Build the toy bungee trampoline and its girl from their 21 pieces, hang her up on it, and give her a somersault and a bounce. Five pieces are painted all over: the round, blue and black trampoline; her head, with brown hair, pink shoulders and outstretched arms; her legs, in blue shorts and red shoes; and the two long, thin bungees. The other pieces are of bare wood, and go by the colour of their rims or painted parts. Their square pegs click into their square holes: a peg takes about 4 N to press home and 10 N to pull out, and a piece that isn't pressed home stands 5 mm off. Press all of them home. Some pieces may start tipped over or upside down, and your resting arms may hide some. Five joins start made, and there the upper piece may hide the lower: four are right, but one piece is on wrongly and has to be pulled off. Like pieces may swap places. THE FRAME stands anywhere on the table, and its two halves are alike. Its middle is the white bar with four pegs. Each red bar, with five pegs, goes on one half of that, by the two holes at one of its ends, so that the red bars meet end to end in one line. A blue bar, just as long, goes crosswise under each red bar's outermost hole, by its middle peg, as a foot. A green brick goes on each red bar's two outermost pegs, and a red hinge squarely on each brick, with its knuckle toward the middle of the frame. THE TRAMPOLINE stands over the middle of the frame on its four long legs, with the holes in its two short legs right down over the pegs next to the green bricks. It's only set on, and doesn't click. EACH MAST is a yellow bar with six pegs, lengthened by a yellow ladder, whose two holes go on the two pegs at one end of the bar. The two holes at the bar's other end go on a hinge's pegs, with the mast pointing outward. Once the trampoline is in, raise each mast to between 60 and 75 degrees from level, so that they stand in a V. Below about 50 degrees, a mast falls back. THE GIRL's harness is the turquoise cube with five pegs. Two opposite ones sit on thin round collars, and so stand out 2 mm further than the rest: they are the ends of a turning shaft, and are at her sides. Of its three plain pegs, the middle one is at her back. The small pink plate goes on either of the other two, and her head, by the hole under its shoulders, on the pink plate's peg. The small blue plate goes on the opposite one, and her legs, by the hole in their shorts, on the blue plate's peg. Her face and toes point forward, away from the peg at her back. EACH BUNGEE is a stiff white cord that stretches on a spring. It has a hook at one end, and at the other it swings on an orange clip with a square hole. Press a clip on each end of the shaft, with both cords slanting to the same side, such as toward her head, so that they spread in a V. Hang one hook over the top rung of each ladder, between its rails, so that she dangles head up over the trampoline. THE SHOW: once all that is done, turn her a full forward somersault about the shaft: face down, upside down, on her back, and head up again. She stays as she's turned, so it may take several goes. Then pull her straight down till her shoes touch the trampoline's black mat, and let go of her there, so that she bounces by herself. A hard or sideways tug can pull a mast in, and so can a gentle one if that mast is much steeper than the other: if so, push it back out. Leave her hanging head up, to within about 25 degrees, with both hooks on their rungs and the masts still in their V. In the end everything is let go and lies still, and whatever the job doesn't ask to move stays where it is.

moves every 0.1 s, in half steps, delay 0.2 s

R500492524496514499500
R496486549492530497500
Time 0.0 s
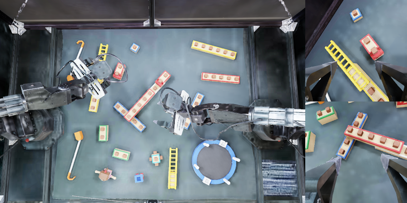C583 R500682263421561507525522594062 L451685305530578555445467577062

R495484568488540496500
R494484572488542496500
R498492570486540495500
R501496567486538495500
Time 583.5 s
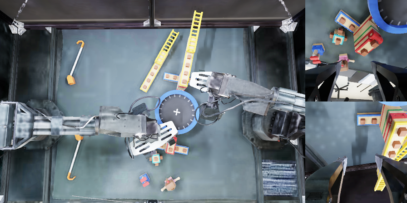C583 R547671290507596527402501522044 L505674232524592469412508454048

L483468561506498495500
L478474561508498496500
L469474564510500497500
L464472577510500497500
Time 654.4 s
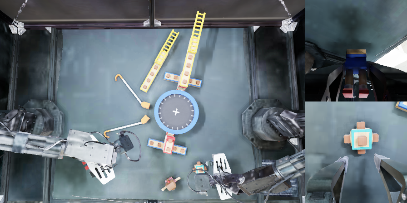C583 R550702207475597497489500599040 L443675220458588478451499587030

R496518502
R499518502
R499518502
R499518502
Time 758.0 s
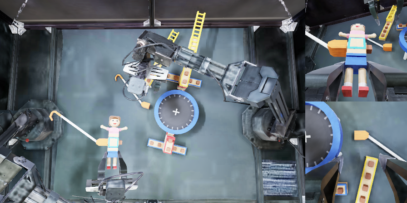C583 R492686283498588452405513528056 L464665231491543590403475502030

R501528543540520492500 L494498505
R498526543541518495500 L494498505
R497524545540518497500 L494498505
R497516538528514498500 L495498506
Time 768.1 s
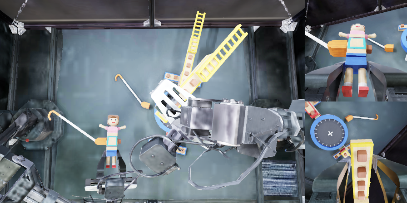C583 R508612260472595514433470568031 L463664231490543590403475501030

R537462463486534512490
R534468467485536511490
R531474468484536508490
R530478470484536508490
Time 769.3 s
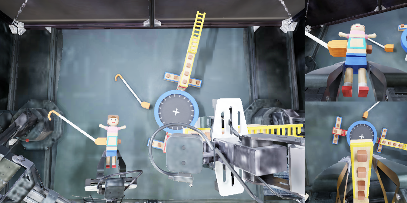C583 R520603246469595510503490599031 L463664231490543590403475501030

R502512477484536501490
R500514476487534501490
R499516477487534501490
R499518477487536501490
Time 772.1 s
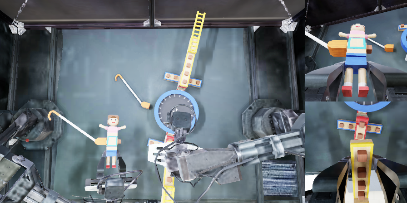C583 R512659232496600501599504487031 L463664231490543590403475501030

R502550504501508496490
R502546504500506497490
R502544504
R502538504501504498490
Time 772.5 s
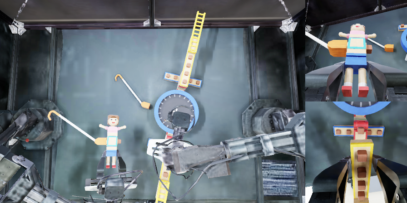C583 R512668233499600501598502479031 L463664231490543590403475501030

R500532503
R500528503
R503524502502502497490
R503524502
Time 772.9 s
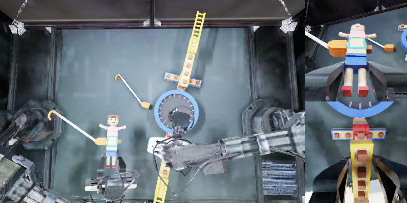C583 R512674233499600500597501477031 L463664231490543590403475501030

R503522502
R500520503
R500516503
R500512503
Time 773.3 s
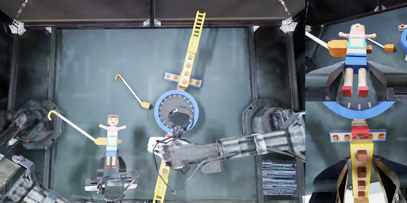C583 R512678233500600500597500476031 L463664231490543590403475501030

R502506504
R502506504
R502506504
R500506503
R500506503
R500506503
R500506503
R500504503
R500504503
R502504501
hold
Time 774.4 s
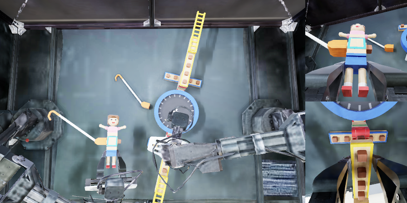C583 R512679233500600501597500476031 L463664231490543590403475501030

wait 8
R503506502497502500490
R505510504
R504508505496502502490
R501504506
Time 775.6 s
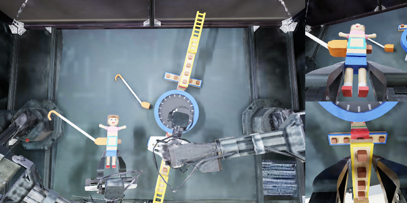C583 R513680234501600501597500475031 L463664231490543590403475501030

R499500502
R499500502
R499500502
R499500502
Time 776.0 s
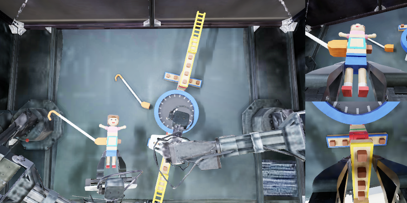C583 R513683234501600500597499474031 L463664231490543590403475501030

R500500500
R500500500
hold
hold
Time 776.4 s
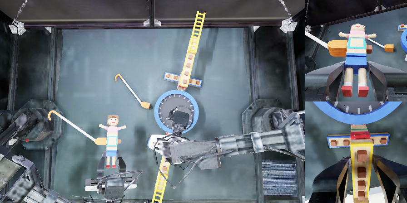C583 R513683234500600500597500474031 L463664231490543590403475501030

hold
R502504501501498498490
R503510502
R503510502
R503512502500498497490
R503514502
R503518502501498496490
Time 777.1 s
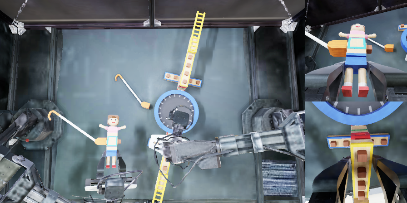C583 R513684234500600500597500474031 L463664231490543590403475501030

R506520502
R508520503
R508524503502498494490
R509526504503498492490
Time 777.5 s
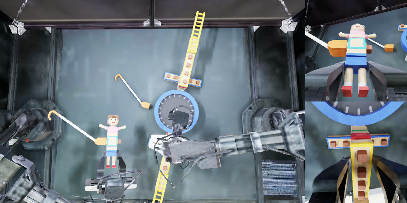C583 R513685234500600499597500475031 L463664231490543590403475501030

R511528505503500492490
R513526507503500492490
R500500500500500500490
R500500500
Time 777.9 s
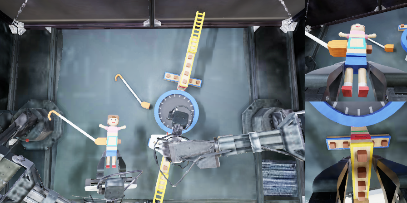C583 R513686234500600500597500475031 L463664231490543590403475501030

R503504500
R503504500
R506512502501500496490 L489482522
R509520504502500494490 L482462541
R511524505503500492490 L478452554
R513528507501500491490 L473460564
R515532506503500490490 L468470571500500497490
R517536507504500488490 L467478573
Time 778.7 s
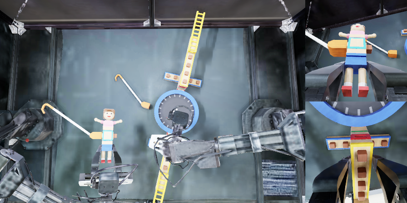C583 R513686234500600500597500475031 L460658238490543590403475501030

R518536506504500488490 L463484572
R520538507504500488490 L458490571
R520540510505500486490 L458494568
R520540507504500488490 L456500567
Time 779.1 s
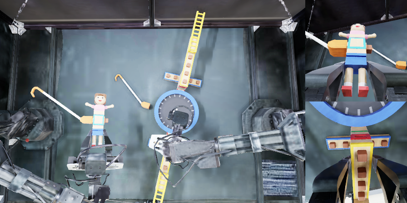C583 R513686234500600500597500475031 L454654250490544589403477501030

R520540507504500488490 L451506568
R520540507504500488490 L453506565
R515532506503500490490 L450512562
R514526505503500492490 L448516561
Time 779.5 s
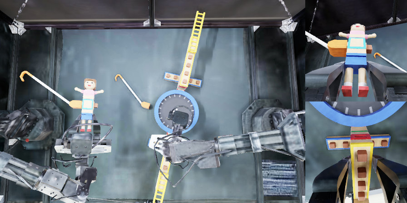C583 R513686234500600500597500475031 L446654261491544589403477501030

R512520504502500494490 L448518558
R505508504501500496490 L467514538
R500498500500500500490 L487510518
L498506506
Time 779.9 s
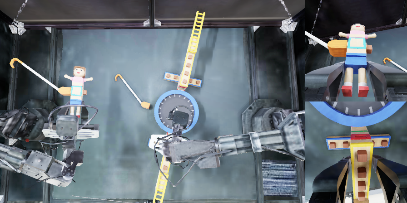C583 R513686234500600500597500475031 L437655271491545589403477501030

R503504500 L500506503
R503504500500500497515 L502504501
R503504502500500497515 L502504501
R503502502501500498512 L502504501
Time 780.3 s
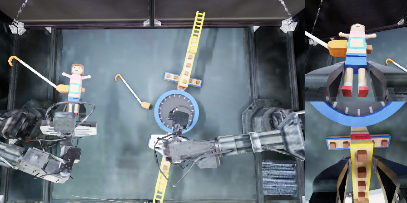C583 R513686234500600500597500475031 L435656273491545589403477501030

L502504501
R502504501 L502504501
L502504501
L502504501
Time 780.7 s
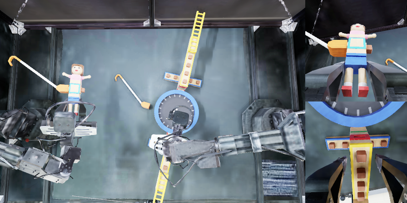C583 R513686234501600500597499475044 L435656273491545589403477501030

R500474503
R500446503
R486440509499486502500
R471444519498472503500
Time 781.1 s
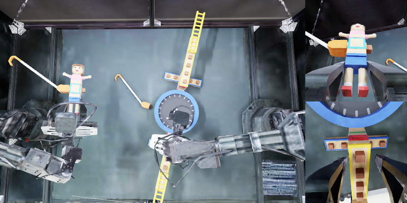C583 R514685234502600500597498475044 L436656273490544589403476501030

R466462527498464503500
R465480531499462502500
R466496533499462502500
R466500530499462502500
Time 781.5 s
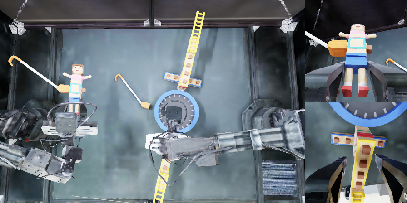C583 R511677238503600500600497492044 L436656273490544589403476501030

R466502533499462502500
R466504533497462500500
R467506535497462500500
R467506535498462503500
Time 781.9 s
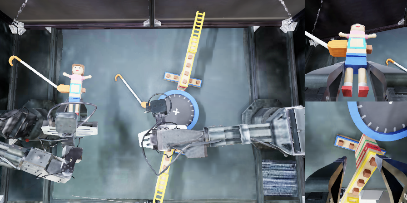C583 R506678242503600500599497515044 L436656273490544589403476501030

R468508534498462503500
R470508535498462503500
R470508538498462503505
R471510540498462503505
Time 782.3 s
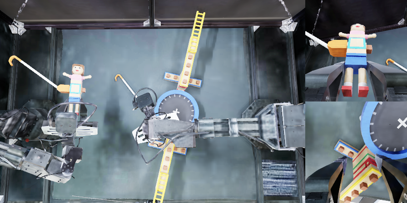C583 R501681249505600499591496542044 L436656273490544589403476501030

R469512539498462503500
R471514540498462503500
R472514542496462502500
R473514540496462502500
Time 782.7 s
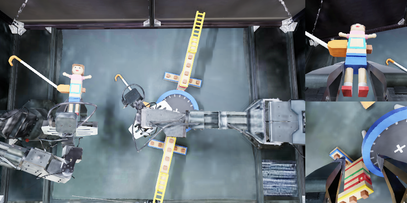C583 R497685256505600498577497563048 L436656273490544589403476501030

R475518541498462503500
R474518543496462505500
R475520541496462505500
R476518540496466505500
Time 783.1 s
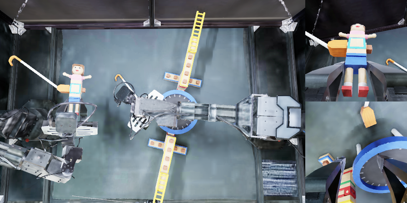C583 R495689263507600498559497581048 L436656273490544589403476501030

R480512530498476506500
R482512521498484506500
R484508515498486506500
R485508514498488506500
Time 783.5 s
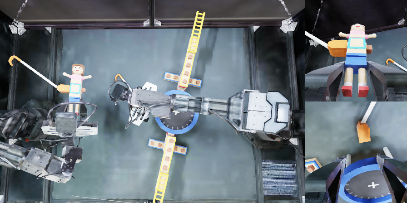C583 R493694269508600497543499591048 L436656273490544589403476501030

R486506512498490506500
R487504511498490506500
R487504511499492504500
R489504512499492504500
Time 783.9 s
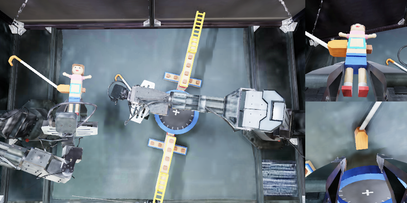C583 R492697271508600497536500593048 L436656273490544589403476501030

R487502511499492504500
R489496509499496504500
R488490506
R489490505
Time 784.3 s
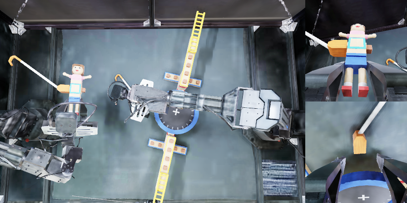C583 R492700272509600497531501595048 L436656273490544589403476501030

R489488502
R490488503
R490488503
R490488503
R490488503
R490488503
R490488503
R490488503
R490488503
R490488503
R494490501
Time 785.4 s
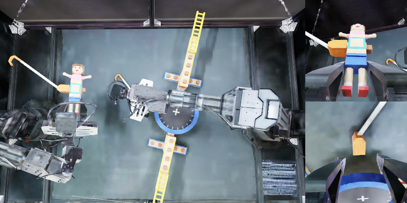C583 R491700272508600497531501595048 L436656273490544589403476501030

R496494499
R496494499
R496494499
R498496499
hold
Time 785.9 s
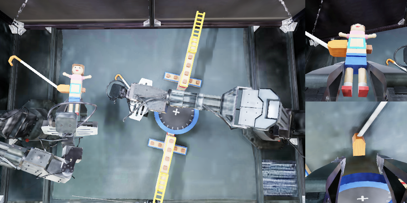C583 R490699273507600496531501595048 L436656273490544589403476501030

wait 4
R498496499
hold
R497514498500498503500
R495528496
R498530496
R502534494
R505534496
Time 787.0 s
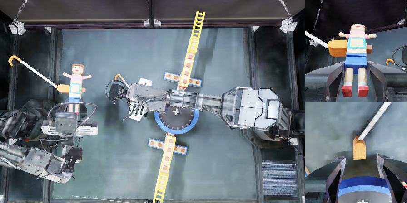C583 R489701273504600497531502595048 L436656273490544589403476501030

R506532495
R506530495
R505528494
R505528494
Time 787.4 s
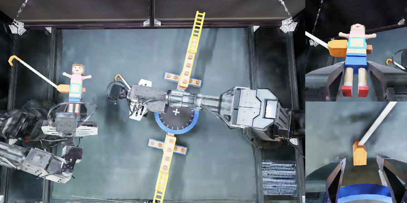C583 R489704273504600497531502595048 L436656273490544589403476501030

R506526495
R506522495
R506516495
R505512496
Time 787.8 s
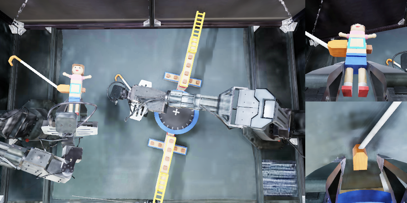C583 R489707273504600497531502595048 L436656273490544589403476501030

R505512496
R505512496
R505510494
R505510494
R505510496
R505510496
R505510496
R505510494
R505510494
R504510495
R504508495
R504508495
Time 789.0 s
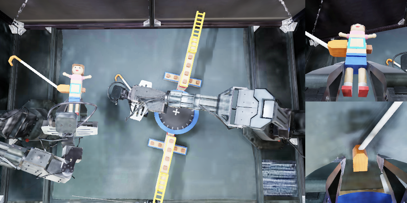C583 R489708273505600497531502595048 L436656273490544589403476501030

R504508495
R504508495
R502506497
R502504497
R502504497
R502502497
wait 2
R500500497500500500460
R498500499500500500460
R500500500500500500465
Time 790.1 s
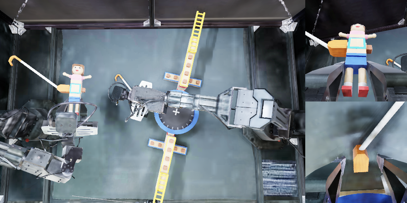C583 R490709273505600497531502595048 L436656273490544589403476501030

R500500500500500500479
R500500500500500500479
R500500500500500500479
hold
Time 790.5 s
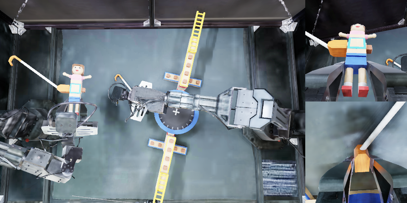C583 R490709272505600497530502595021 L436656273490544589403476501030

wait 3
R502456497500498503490
R506414495500496503490
R514376488500488503490
R517358480503480507490
R526360472501470508490
R535366466501464508490
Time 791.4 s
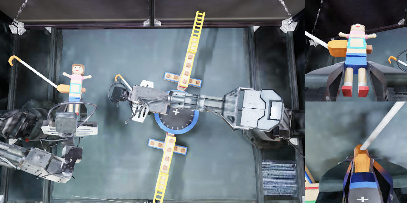C583 R493698271508600496526501597021 L436656273490544589403476501030

R543384465501462508490
R550400462501460506490
R553418462501460506490
R553430464500460503490
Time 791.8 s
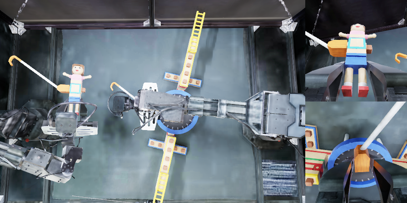C583 R499678265505600498504502600021 L436656273490544589403476501030

R554440467500460503490
R554448470500460503490
R552456469501460506490
R551462470500460503490
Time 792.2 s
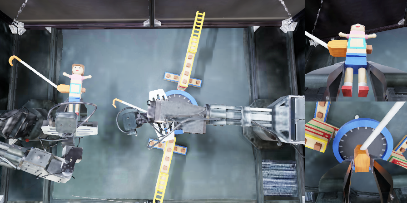C583 R508668258505600499478502597021 L436656273490544589403476501030

R550470472500458503490
R552476473500458503490
R550482475502460501490
R548488475502460501490
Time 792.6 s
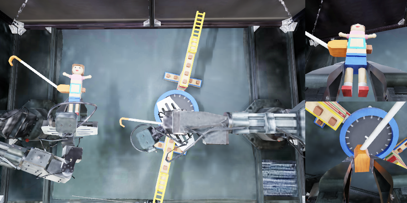C583 R517663253504600500453502588021 L436656273490544589403476501030

R546496477502460501490
R547498480500460503490
R544504480499460502490
R543510482500458500490
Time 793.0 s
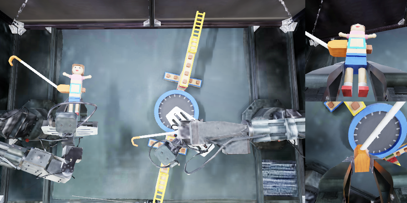C583 R526661248504600502431501573021 L436656273490544589403476501030

R543516482500458500490
R541520481502458501490
R539524484502460501490
R538530485501460498490
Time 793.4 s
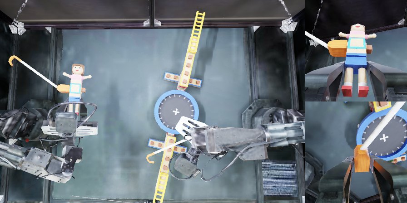C583 R533663245503600503414501552021 L436656273490544589403476501030

R537536487501460498490
R535542486501460498490
R532550486501460498490
R533554489501460498490
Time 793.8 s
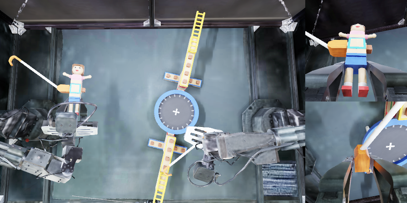C583 R540667243502600504405501531021 L436656273490544589403476501030

R530566490501460498490
R528574488502460497490
R519554491502474497490
R514558495501480498490
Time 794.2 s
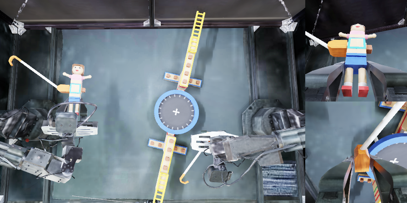C583 R546678240501600506400501502021 L436656273490544589403476501030

R512572497502478497490
R514580495501478496490
R511578495501484496490
R508572499501490496490
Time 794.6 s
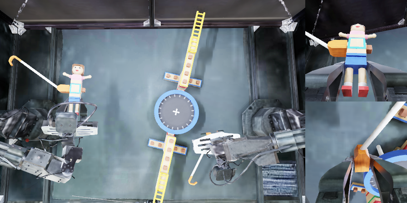C583 R548689239500600506401501487021 L436656273490544589403476501030

R508564499501494496490
R507554500502494494490
R507544500501496496490
R506534499
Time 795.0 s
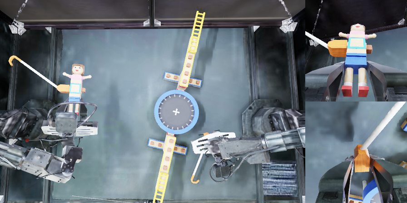C583 R549699239500600506402501480021 L436656273490544589403476501030

R506530502
R506528502
R506526502
R506524502
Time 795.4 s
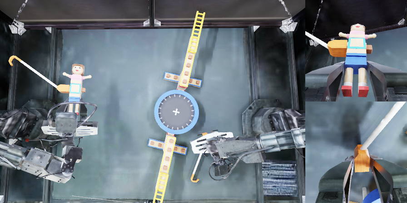C583 R549704238500600506402501479021 L436656273490544589403476501030

R508524503
R509526501
R506520502
R506514502
